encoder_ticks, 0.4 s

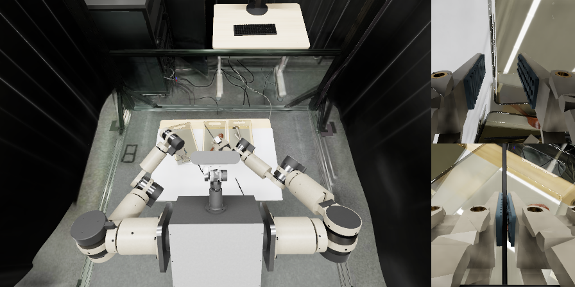R joints 11 111 37 -26 7 33 23, 611 9 88, 71 31 -63, 51 -85 15, 4. L joints -23 108 -53 -46 -34 98 -150, 495 184 101, 9 -19 -98, 96 29 4, 31. Camera -92 -6 1303, 48 1 -87, 0 -100 -1
2177,3315,2474,1750,2124,2420,2310,4,1786,3280,1448,1519,1663,3162,347,31

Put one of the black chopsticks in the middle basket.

2175,3353,2549,1883,2062,2317,2289,0,1786,3280,1448,1519,1663,3162,347,32
